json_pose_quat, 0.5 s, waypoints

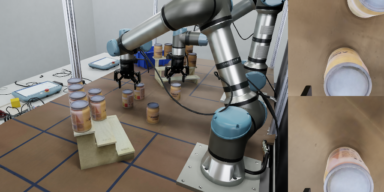R 381 -164 104, 0 0 -100, -73 -68 0, 87. L 585 64 107, 0 0 -100, -97 -24 0, 87. Camera -47 1052 593, 43 -80 -41, -88 -47 0
{"right": {"position": [0.381, -0.164, 0.104], "rotation": [0.000, -0.917, 0.399, 0.002], "gripper": 0.087}, "left": {"position": [0.585, 0.064, 0.107], "rotation": [0.000, -0.788, 0.616, -0.001], "gripper": 0.087}}

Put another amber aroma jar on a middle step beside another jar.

{"right": {"position": [0.381, -0.164, 0.067], "gripper": 0.082}, "left": {"position": [0.585, 0.064, 0.068], "rotation": [0.000, -0.788, 0.616, 0.000], "gripper": 0.082}}
